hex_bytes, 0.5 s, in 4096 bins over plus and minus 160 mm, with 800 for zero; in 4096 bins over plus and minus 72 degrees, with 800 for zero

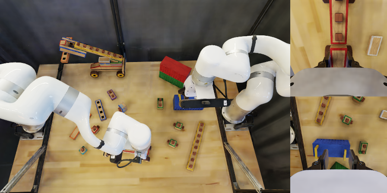R 194 751 360, 0 100 1, -100 0 -4, 42. L -30 899 158, 0 100 0, 13 0 99, 31. Camera 988, -2 90 44, 100 2 0

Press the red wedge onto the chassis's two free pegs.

80080080080080080083A821806853800800800C91
